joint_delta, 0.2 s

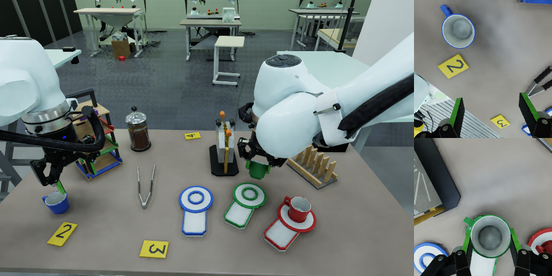R joints 29 -6 3 -139 -10 142 61, 442 -151 94, 21 -2 -98, -32 -95 -5, 55. L joints -27 -35 15 -155 7 120 -69, 337 333 129, -4 -6 -100, 81 -58 0, 79. Camera -94 1 563, 83 1 -57, 1 -100 1

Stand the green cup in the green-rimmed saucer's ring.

R494487534480388513653460 L535497505484523521472501
